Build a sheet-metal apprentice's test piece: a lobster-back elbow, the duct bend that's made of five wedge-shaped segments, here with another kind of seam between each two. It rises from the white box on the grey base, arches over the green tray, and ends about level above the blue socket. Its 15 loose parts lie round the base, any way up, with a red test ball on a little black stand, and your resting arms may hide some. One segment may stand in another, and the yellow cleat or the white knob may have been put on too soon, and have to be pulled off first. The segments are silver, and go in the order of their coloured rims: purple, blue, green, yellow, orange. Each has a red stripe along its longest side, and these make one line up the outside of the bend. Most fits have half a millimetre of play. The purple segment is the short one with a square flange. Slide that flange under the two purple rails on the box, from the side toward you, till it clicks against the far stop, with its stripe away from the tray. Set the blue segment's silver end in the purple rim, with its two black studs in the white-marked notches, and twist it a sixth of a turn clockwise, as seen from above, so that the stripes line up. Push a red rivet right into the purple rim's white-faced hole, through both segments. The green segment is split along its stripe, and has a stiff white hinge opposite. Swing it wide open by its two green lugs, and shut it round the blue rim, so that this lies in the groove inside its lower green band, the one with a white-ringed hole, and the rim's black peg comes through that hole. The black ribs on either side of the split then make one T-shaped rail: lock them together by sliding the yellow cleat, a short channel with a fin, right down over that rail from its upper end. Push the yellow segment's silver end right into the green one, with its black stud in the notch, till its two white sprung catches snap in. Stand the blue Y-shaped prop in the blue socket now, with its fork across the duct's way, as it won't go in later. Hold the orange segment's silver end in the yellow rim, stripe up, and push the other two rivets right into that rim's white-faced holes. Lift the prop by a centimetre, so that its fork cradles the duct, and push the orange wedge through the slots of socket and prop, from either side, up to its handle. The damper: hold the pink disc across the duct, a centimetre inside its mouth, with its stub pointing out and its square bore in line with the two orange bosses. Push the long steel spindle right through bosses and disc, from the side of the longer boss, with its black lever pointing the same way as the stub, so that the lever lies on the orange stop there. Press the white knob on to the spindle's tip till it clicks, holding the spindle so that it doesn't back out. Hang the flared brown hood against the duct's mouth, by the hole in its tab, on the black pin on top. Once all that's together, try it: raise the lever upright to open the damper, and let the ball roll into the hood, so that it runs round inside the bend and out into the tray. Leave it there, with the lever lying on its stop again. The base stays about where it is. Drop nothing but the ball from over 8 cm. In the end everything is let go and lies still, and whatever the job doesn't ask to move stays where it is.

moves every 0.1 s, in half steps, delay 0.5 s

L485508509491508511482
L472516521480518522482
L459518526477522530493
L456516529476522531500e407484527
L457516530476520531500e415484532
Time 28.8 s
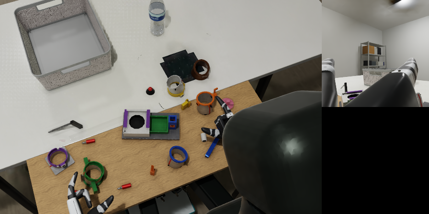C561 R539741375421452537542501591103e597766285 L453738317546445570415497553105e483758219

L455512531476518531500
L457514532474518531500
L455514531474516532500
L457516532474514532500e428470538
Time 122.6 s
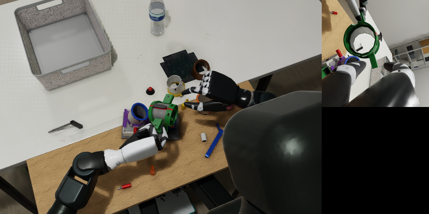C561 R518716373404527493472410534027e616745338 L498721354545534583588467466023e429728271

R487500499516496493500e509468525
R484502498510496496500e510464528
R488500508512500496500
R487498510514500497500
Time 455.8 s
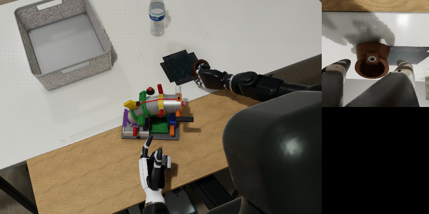C561 R541769430476567570407504464070e612709364 L497728343506427568469563571079e492763237

R488508519500498500500
R484506507
R487506505
R488506508
R487506510500496500500
R487506510
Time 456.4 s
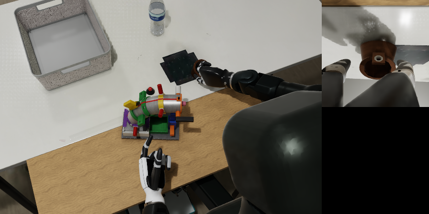C561 R542770434478567570406505466070e610710364 L497728343506427568469563571079e492763237

R487506510
R490506504
R490504498
R493502497
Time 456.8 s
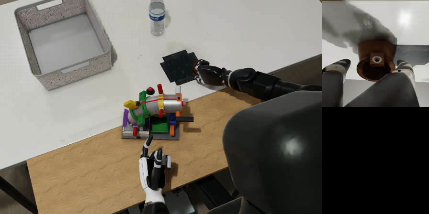C561 R541771436477568570406504465070e607711365 L497728343506427568469563571079e492763237

R494500498
R496500498
R495502496
R497502497
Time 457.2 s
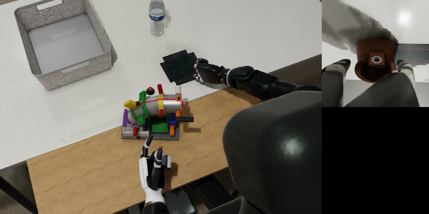C561 R540772438477567570406504465070e604712365 L497728343506427568469563571079e492763237

hold
R499502497500498500460
R500500500500498500460
R500500500500500500460
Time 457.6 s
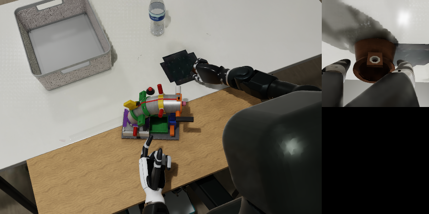C561 R539772438476567570407504465070e604712365 L497728343506427568469563571079e492763237

R502500501500500500460
R500500500500500500460
hold
hold
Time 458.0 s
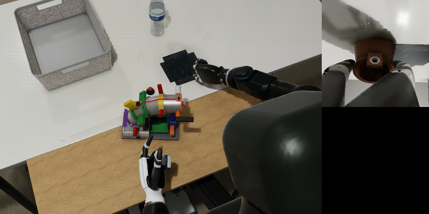C561 R539772437475567570407504463059e604712365 L497728343506427568469563571079e492763237

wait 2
R499470497 L507488516
R498442495 L512476529498500499500
R496418494 L515466537
R503406499498498506490 L512470522e480502544
R501406492493492512490 L505482509e469500524
R499410487492490514490 L502494501
